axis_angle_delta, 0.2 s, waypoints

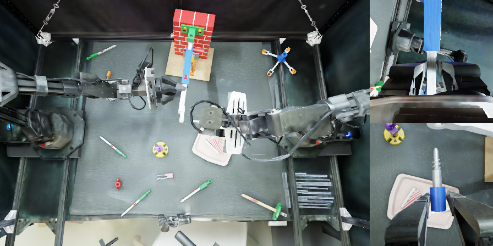R -19 -101 264, 22 46 -86, 98 -11 19, 18. L 91 -11 232, 6 -100 -5, 35 -3 94, 14. Camera -165 -10 877, 23 -1 -97, -1 -100 1

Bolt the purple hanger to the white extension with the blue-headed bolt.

right position: 0.1 1.2 0.6; rotation: 0.89 0.33 0.32 1.0; gripper: 0.0
left position: 0.3 0.0 -0.1; rotation: 0.50 0.45 0.74 0.8; gripper: 0.0
